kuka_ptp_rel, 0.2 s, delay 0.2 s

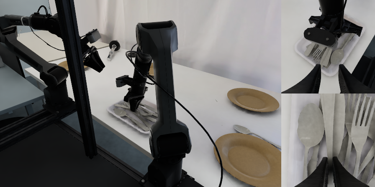R joints 51 114 -70 17 58 -59, 177 4 45, -18 9 -98, 97 21 -16, 6. L joints -67 36 -33 7 47 -13, 114 128 219, 39 -56 -74, -82 -57 0, 25. Camera -320 -487 510, 65 58 -49, 67 -74 0

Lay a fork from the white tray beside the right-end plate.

R: PTP_REL {A1 -0.17, A2 -2.39, A3 0.39, A4 -0.25, A5 1.87, A6 0.39}
R: GRIP(0.0)
L: GRIP(24.7)
